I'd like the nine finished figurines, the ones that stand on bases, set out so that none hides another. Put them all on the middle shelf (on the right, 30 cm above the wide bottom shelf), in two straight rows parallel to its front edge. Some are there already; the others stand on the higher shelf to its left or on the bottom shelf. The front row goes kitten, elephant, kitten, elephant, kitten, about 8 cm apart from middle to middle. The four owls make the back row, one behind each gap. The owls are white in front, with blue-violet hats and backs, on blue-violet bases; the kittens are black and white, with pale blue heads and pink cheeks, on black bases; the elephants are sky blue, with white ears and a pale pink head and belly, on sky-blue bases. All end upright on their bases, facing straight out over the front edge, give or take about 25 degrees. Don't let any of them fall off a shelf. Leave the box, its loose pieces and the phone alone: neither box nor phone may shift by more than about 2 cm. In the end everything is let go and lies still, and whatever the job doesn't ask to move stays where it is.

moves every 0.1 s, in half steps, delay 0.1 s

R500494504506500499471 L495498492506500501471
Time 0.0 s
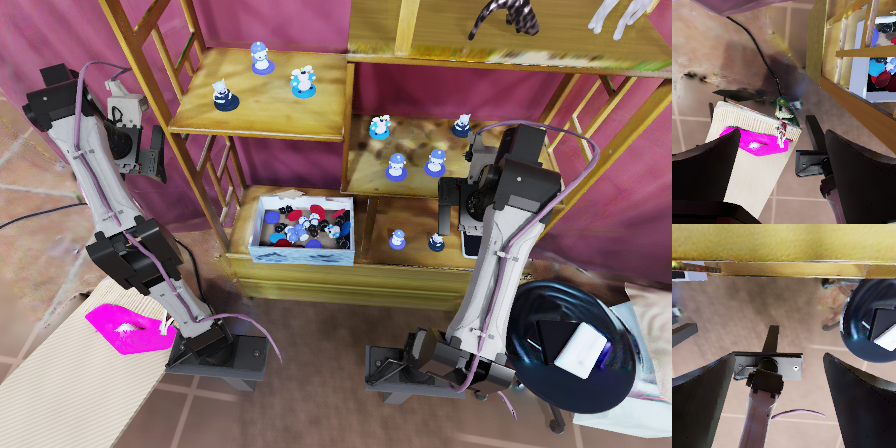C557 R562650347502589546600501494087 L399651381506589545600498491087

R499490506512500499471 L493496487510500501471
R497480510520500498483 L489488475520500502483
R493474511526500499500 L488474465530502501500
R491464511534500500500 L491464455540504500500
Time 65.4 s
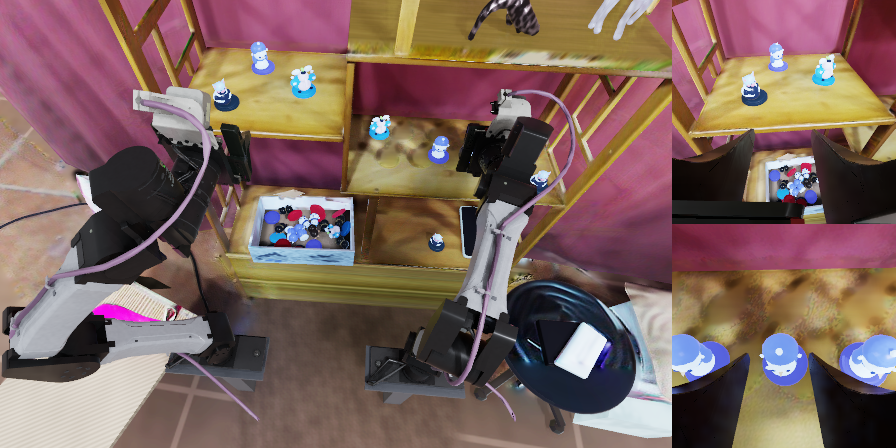C557 R577643395505535594600503494058 L459598361517492598599501483058

R478434428512500495500
R457446436508498495500
R442456450508498495500
R427466471506498497500
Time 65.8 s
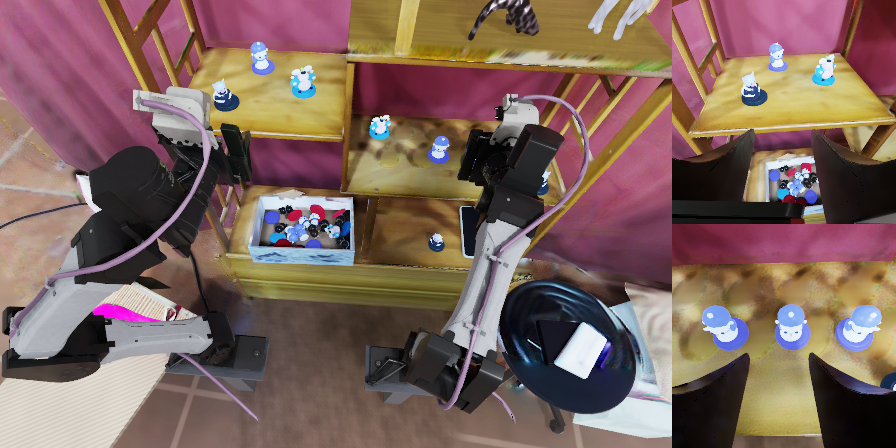C557 R572637384504533594600503495058 L459598361517492598599501483058

R420476486
R431486491502504500500
R438488498502508500500
R438488502502510502500
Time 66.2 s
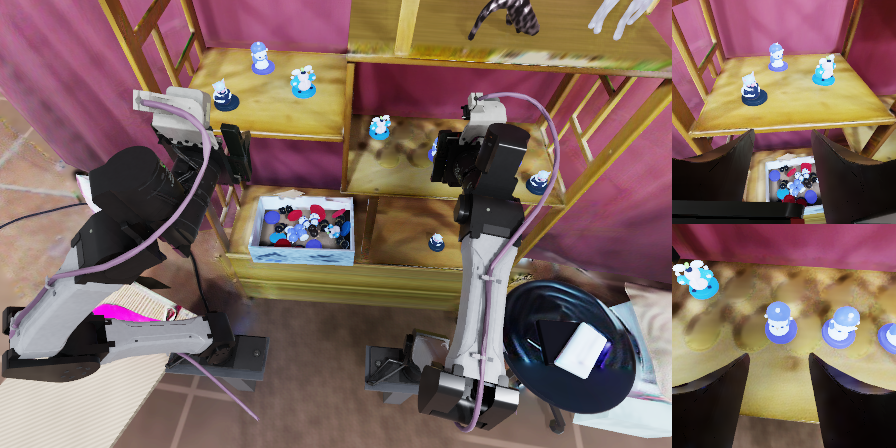C557 R556634382497532595600500503058 L459598361517492598599501483058

R434490507502510502500
R466488506502514502500
R472486521502514502500
R464486536502512502500
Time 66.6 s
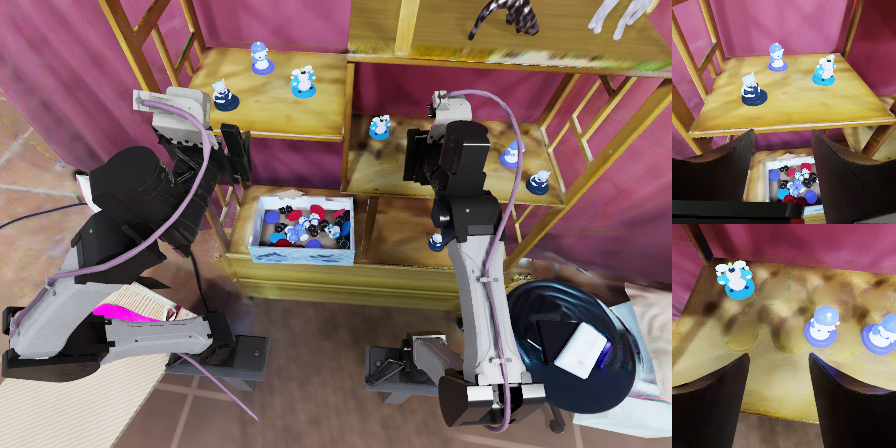C557 R544634383496532595600500505058 L459598361517492598599501483058

R450490543502506504500
R455490555504506504500
R464484562506506503500
R468482564506504503500
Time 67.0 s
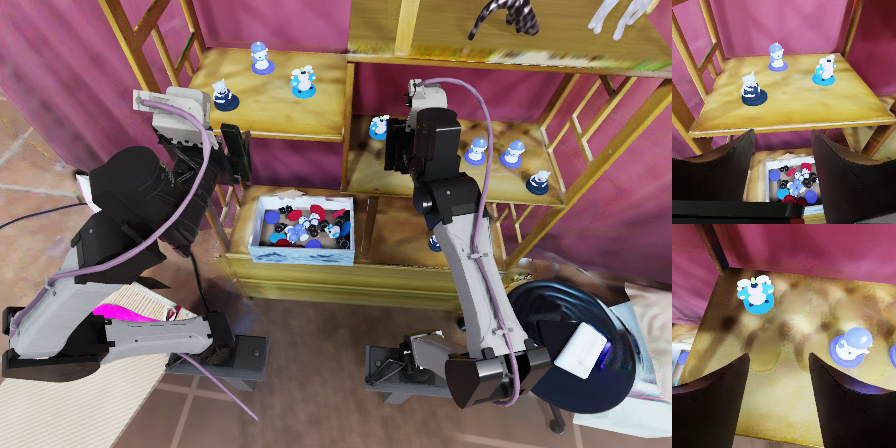C557 R535634391494533594600499506058 L459598361517492598599501483058

R475486551504504504500
R480484542504502504500
R482480536506502503500
R483480534508502503500
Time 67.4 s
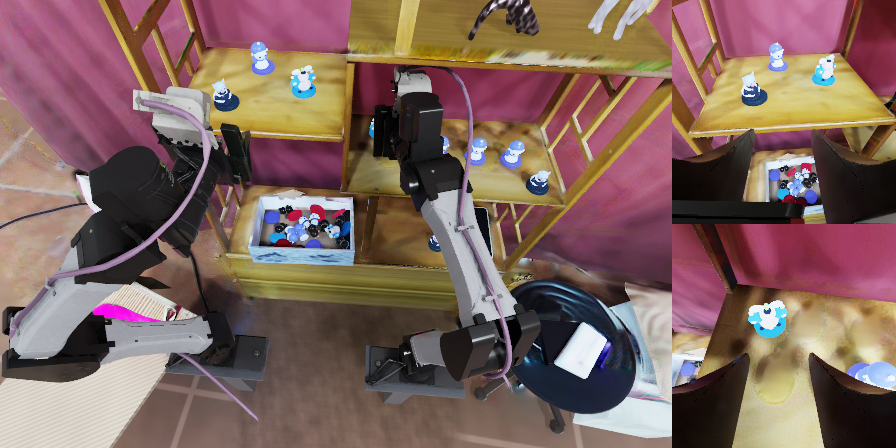C557 R530634399494533594600499507058 L459598361517492598599501483058

R485484530506502503500
R489488525
R490486523
R490484521
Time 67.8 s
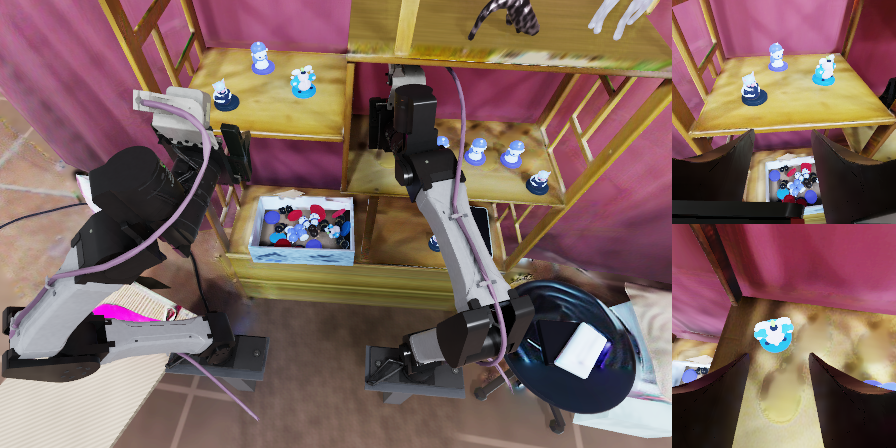C557 R528633404493532594600500508058 L459598361517492598599501483058

R490484519504502502500
R490484519
R492486517
R495488511
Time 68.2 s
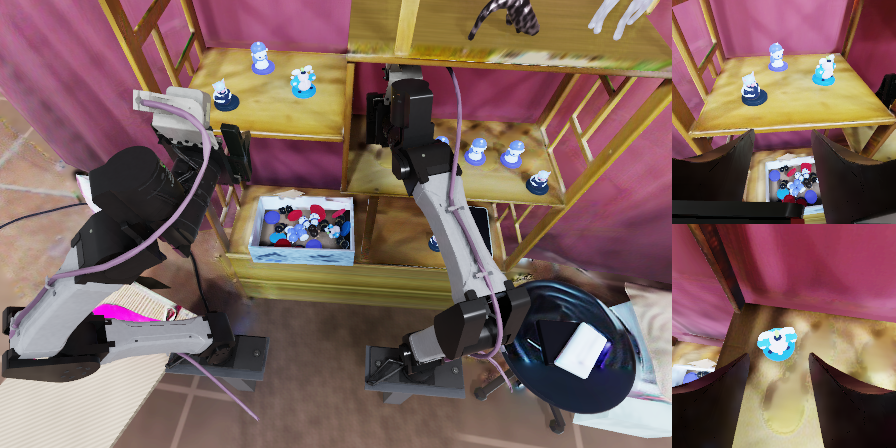C557 R527633406492532594600500508058 L459598361517492598599501483058

R497490506
R496490504
R496490504
R498490504
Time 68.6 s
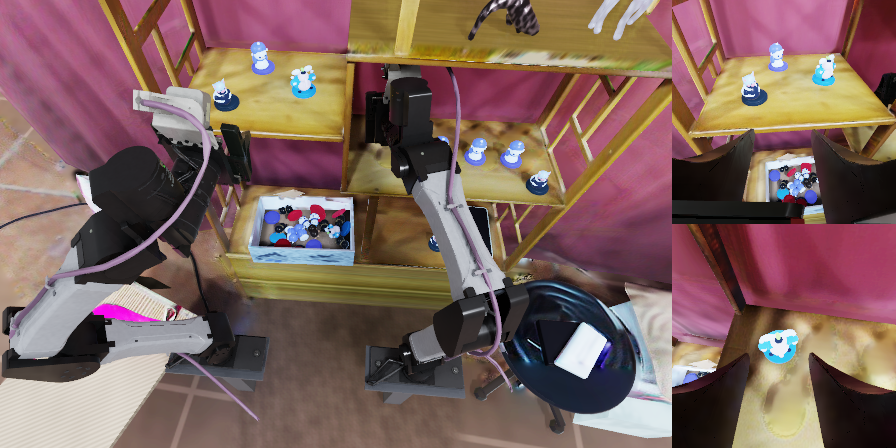C557 R527633407492532594600499509058 L459598361517492598599501483058

R499490506
R500494504
hold
hold
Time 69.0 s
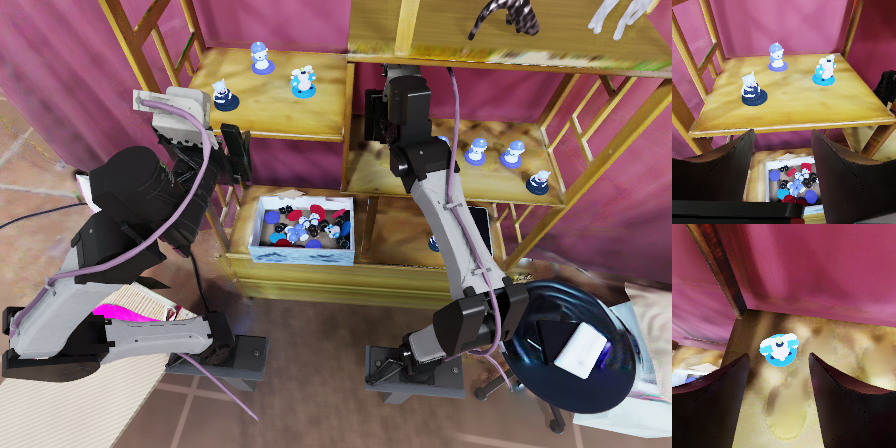C557 R527631407493530595600500507058 L459598361517492598599501483058

hold
R498516518500500502513
R497530530500500502513
R498546534498500500508
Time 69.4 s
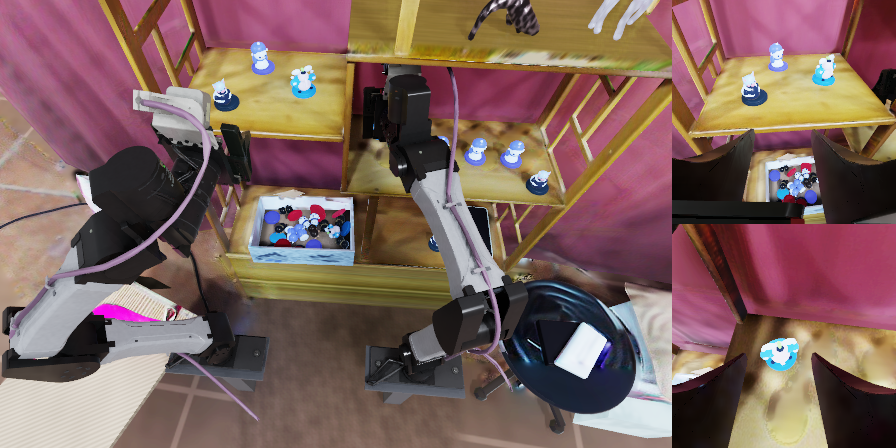C557 R526630409493528596600501507067 L459598361517492598599501483058

R500552522492500499500
R502558518490500497500
R504556518490500497500
R504556518490500497500
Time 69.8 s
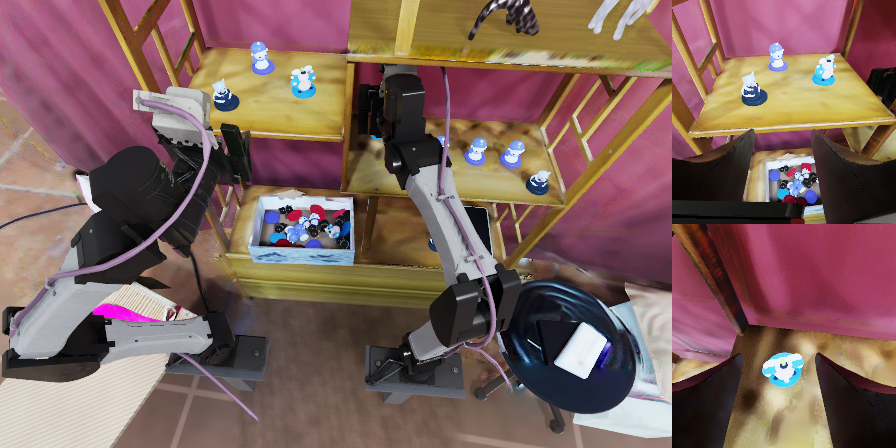C557 R525632414493525596600501507071 L459598361517492598599501483058

R504556516490500497500
R503554514490500497500
R505552512490500497500
R505552512492500497500
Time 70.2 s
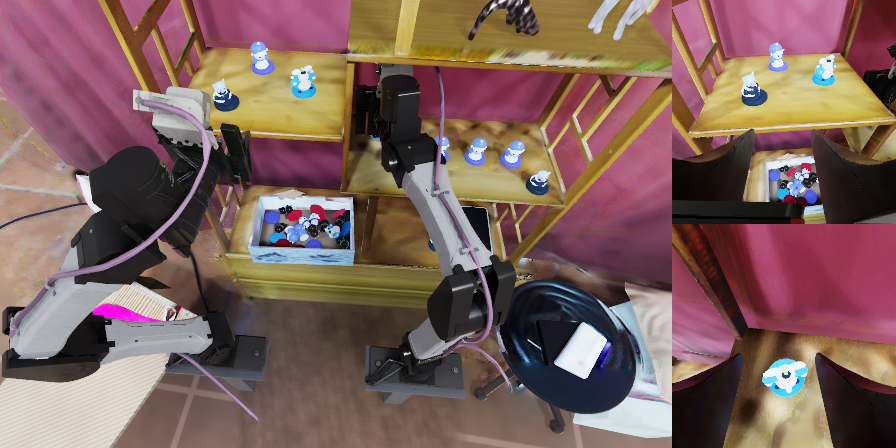C557 R524635416493526596600501507071 L459598361517492598599501483058

R507552511492500497500
R509550507490500497500
R508546503490500497500
R510540499490500497500
